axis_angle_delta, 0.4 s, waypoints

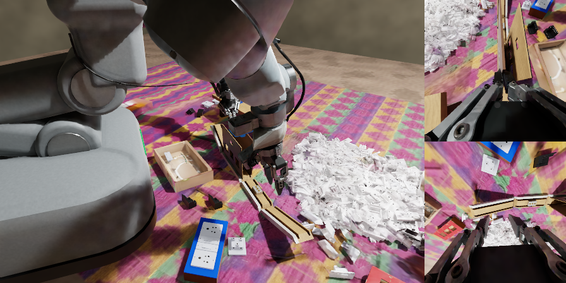R 343 -294 173, 21 0 -98, 0 100 0, 45. L 404 121 127, 0 -64 -77, -100 -1 0, 4. Camera -5 -793 663, 28 81 -51, 95 -32 0

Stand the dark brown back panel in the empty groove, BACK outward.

right position: 0.0 0.0 0.0; rotation: 0.31 0.35 0.88 0.6; gripper: 4.6
left position: -0.1 0.1 -0.4; rotation: 0.06 -0.05 -1.00 1.5; gripper: 0.0
